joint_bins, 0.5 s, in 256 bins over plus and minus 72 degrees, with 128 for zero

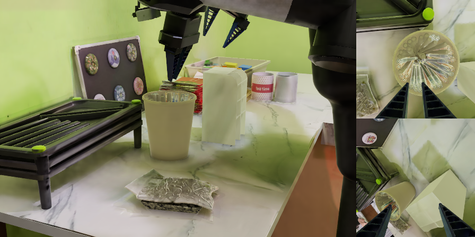R joints -63 -84 22 -103 -107 87 -12, 409 -235 263, 33 35 -87, -54 -69 -48, 70. L joints -104 47 -63 -100 89 94 8, 397 30 202, 29 -4 -96, 2 -100 5, 21. Camera -77 886 383, 45 -85 -28, -88 -47 1

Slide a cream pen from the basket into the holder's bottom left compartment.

128 128 128 128 128 128 128 173 122 120 118 153 137 128 110 52
